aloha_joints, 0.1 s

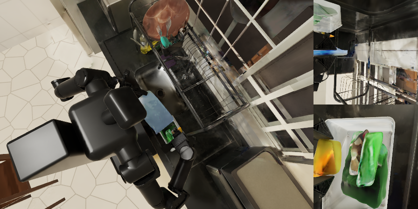R joints -2 -49 20 -121 68 -60 69, 296 -204 117, 25 11 -96, -14 99 8, 70. L joints 50 20 19 -115 91 50 -35, 218 155 210, 67 -74 -3, 5 1 100, 10. Camera 118 -183 1310, 12 21 -97, 87 -49 0
[0.873, 0.346, 0.333, -2.014, 1.592, 0.871, -0.615, 0.10, -0.043, -0.854, 0.356, -2.119, 1.188, -1.042, 1.208, 0.68]

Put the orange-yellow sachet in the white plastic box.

[0.873, 0.346, 0.333, -2.014, 1.592, 0.871, -0.615, 0.00, -0.035, -0.835, 0.369, -2.088, 1.249, -1.049, 1.159, 0.28]
